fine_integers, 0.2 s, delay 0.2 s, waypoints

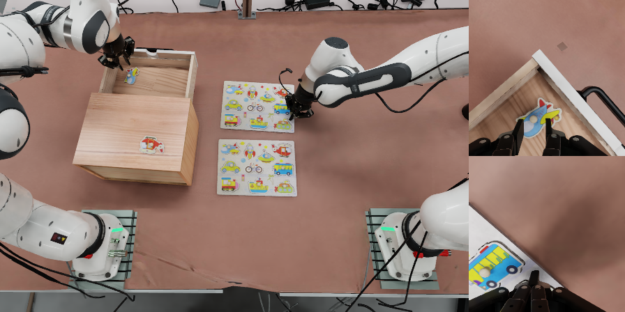R 446 -173 20, -23 22 -95, -72 -70 1, 0. L 585 454 189, 7 10 -99, 71 -71 -2, 30. Camera -52 39 1041, 31 2 -95, 0 -100 -2
44623,-17319,2004,-27575,11665,4565,0,58469,45384,18906,-28373,-11726,-1575,2979

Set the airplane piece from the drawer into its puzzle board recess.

44421,-16923,1004,-27432,11601,4676,0,58087,45607,17654,-28474,-12017,-1654,2935
